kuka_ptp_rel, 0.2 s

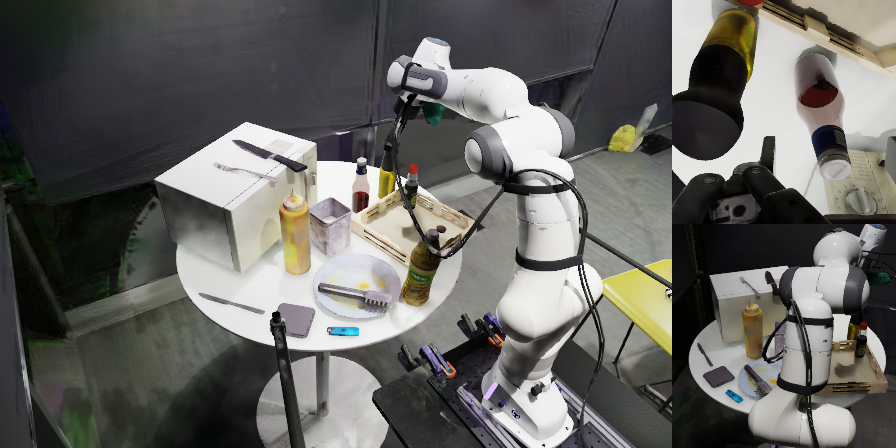R joints 3 22 -18 -85 22 114 -60, 709 -100 265, 21 20 -96, -64 77 2, 68. Camera -372 732 1031, 67 -39 -63, -50 -86 0

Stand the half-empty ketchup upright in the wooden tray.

PTP_REL {A1 1.03, A2 1.52, A3 0.70, A4 2.34, A5 -0.23, A6 -0.18, A7 1.71}
GRIP(68.1)
